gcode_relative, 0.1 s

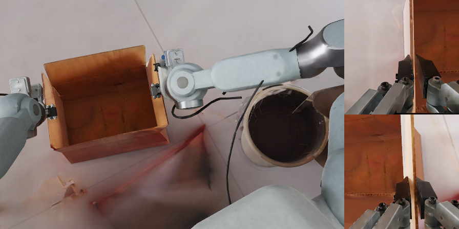R 479 -83 234, 31 12 -94, -28 -94 -21, 8. L 570 231 235, 24 -8 -97, -29 -96 1, 7. Camera 121 63 1446, 22 -12 -97, -47 -88 0

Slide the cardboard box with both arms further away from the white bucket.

T1 G91 G1 X-0.5 Y0.3 Z0.0 A0.1 B-0.1 C0.0 S0.0
T2 G91 G1 X0.0 Y0.0 Z0.0 A0.0 B0.0 C0.0 S0.0
